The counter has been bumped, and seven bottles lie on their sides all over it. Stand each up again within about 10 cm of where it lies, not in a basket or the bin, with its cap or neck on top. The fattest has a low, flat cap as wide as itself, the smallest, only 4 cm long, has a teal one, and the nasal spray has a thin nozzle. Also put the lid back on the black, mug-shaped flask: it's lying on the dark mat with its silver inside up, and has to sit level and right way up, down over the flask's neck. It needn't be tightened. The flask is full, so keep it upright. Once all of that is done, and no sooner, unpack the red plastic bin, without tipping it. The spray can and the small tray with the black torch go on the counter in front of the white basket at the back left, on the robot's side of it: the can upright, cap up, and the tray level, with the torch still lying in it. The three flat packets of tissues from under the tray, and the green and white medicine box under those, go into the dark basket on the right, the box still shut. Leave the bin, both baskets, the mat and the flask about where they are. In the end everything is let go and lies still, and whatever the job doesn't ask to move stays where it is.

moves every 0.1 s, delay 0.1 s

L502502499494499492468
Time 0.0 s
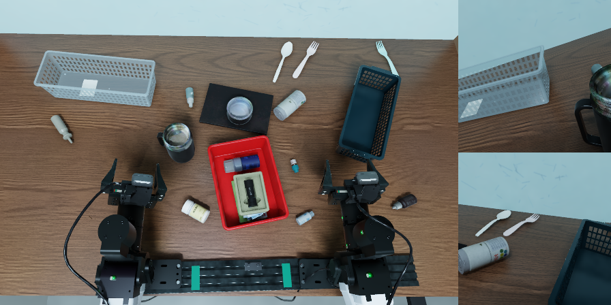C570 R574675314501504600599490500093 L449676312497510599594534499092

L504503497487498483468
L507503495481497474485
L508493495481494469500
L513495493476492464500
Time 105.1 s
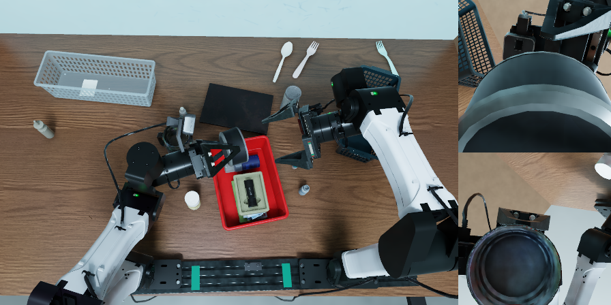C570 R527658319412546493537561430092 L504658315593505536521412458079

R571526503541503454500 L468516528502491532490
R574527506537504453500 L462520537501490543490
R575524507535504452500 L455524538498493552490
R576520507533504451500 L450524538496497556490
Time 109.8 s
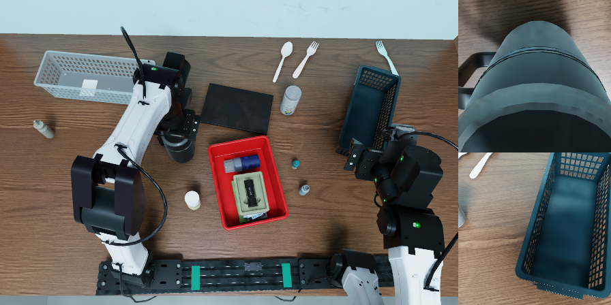C570 R586665321512555583599501485092 L469691336499600499599501485079

hold
hold
hold
L500500501500500500514
L500500500500500500514
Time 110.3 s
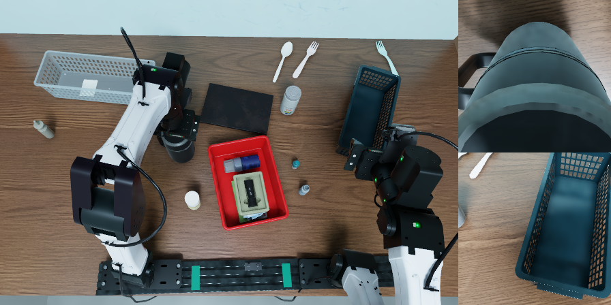C570 R586665321512555583599501485092 L469691336499600500599501485081

L500500500500500500510
hold
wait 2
L501481501502499500500
L501462502503497501500
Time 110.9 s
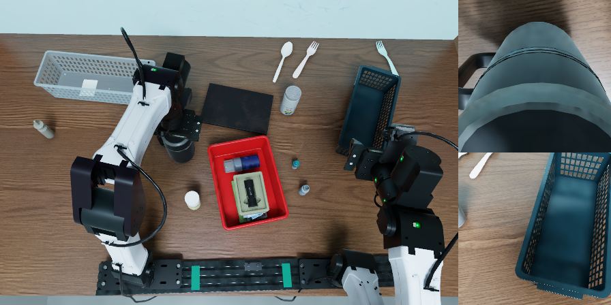C570 R586665321512555583599501485092 L469691336499600500599501485092

L506450497506492503500
L511449494509488504500
L525465474507483505500
L536473462507479506500
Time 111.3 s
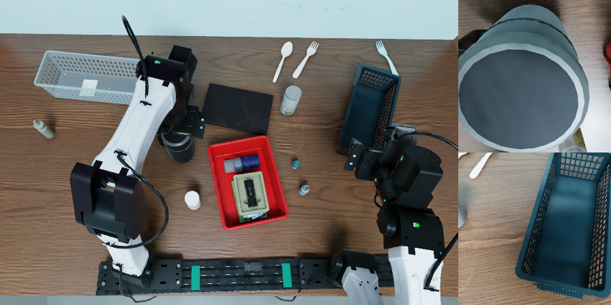C570 R586665321512555583599501485092 L473682332496600498600504491092

L554482451505479502500
L564491445502479498500
L565494449504479496500
L563493453507480496500
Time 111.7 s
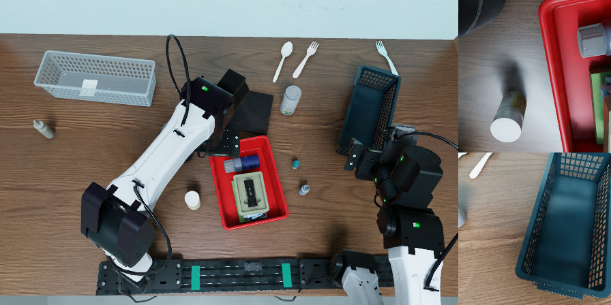C570 R586665321512555583599501485092 L493678317493600501600507503092

L558491462508482494500
L556490471509485493500
L537498480506489495500
L524507486504493498500
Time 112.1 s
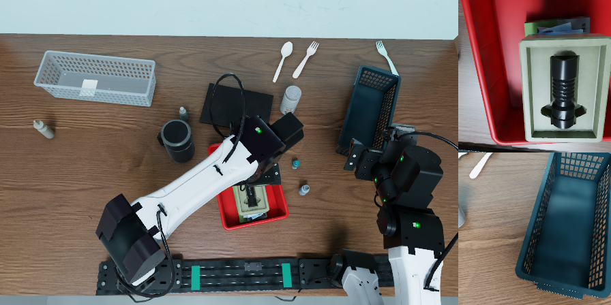C570 R586665321512555583599501485092 L514679302497600505599503513092

L508510495503496500500
L499511499502498501500
L495506503
L495501503
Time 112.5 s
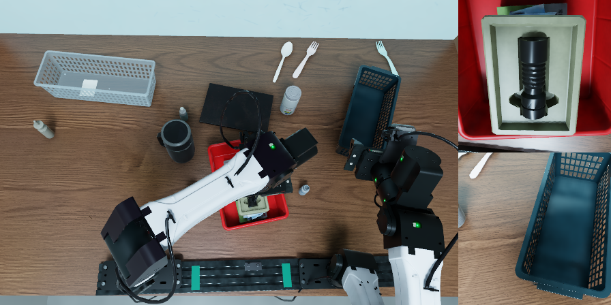C570 R586665321512555583599501485092 L519682299499600507599500516092

L496498504
L496498504
L496497504
L496497504
L497497503
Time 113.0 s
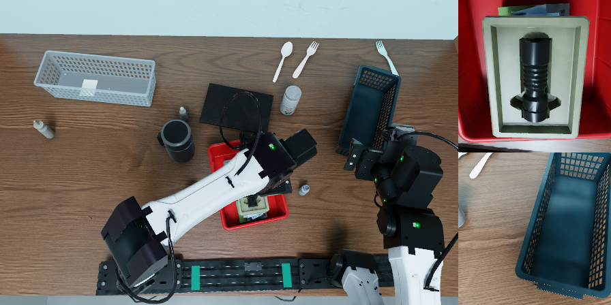C570 R586665321512555583599501485092 L519682299498600508599501516092

L497497502
L498497501
L499497500
L500497500
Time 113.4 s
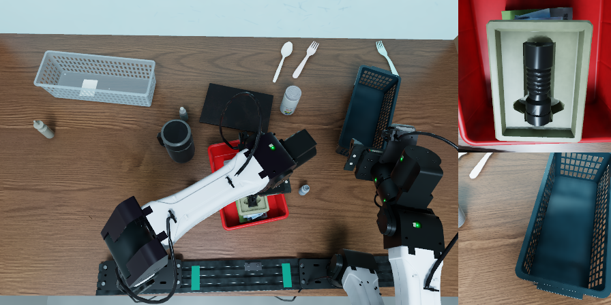C570 R586665321512555583599501485092 L518683300497600508599502516092

L500497500
L500498500
hold
hold
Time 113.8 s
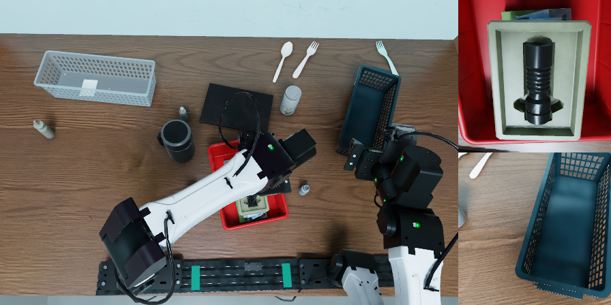C570 R586665321512555583599501485092 L518682300498600509599501516092

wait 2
L500517500
L499535500
L496546498498500503500
L495547497497500504500
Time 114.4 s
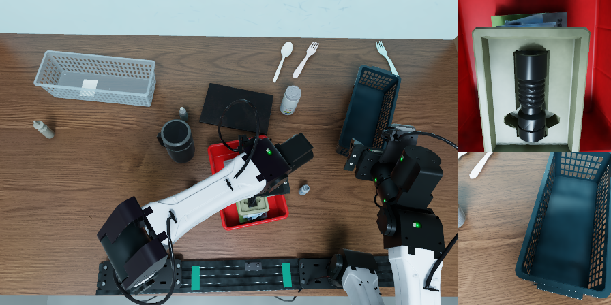C570 R586665321512555583599501485092 L519689300500599510599499516092

L497537499497500503500
L497533498497500504500
L499523499498500503500
L499516500499500502500
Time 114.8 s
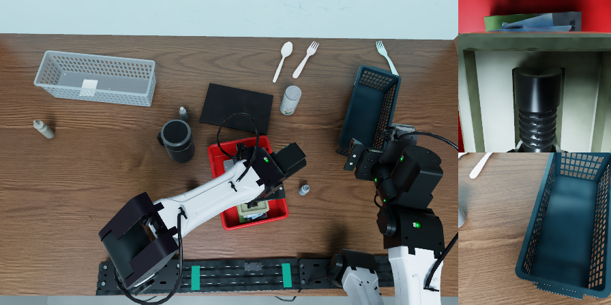C570 R586665321512555583599501485092 L518698300500599510599499516092

L499511500
L499509499
L499507499
L499507500
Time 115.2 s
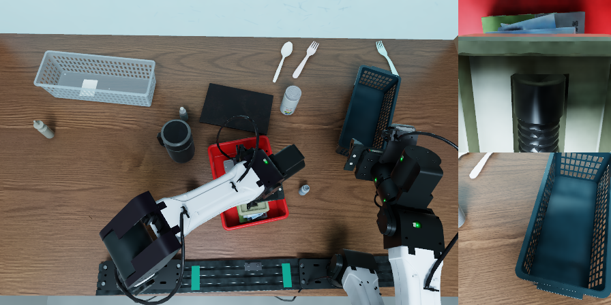C570 R586665321512555583599501485092 L518700300500599510599499516092

L499507500
L499507500
L499506500
L500503500
hold
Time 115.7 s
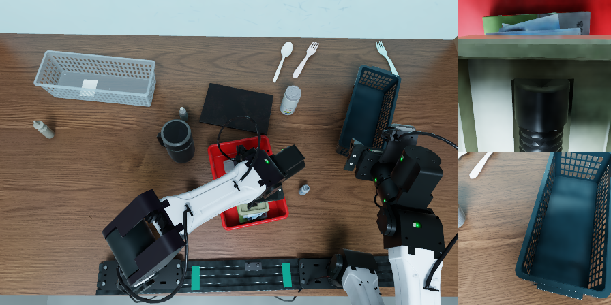C570 R586665321512555583599501485092 L518702300498600509599500516092

hold
hold
hold
L500500500500500500477
L500500500500500500477
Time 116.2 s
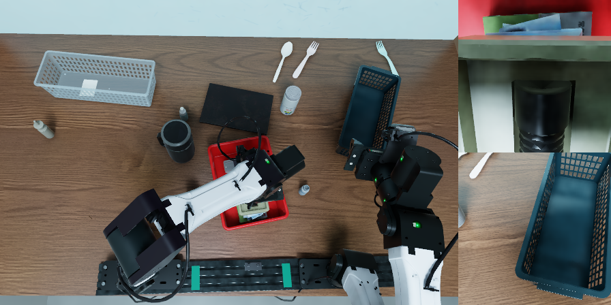C570 R586665321512555583599501485092 L518702300498600509599501516086

L500500500500500500489
L500500500500500500494
L500500500500500500494
L500500500500500500494
L498477507501501498504
L496455514502503496500
